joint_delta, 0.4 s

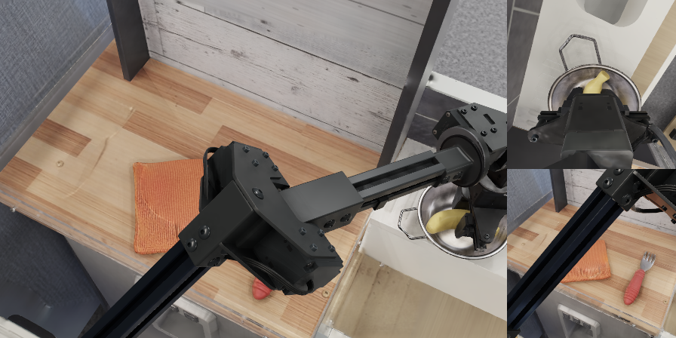R joints -31 51 -35 2 74 31, 389 -243 22, 1 0 -100, -92 -40 -1, 20. Camera 26 -184 604, 45 25 -86, 48 -88 0

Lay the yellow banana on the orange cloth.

R503463474494560500480
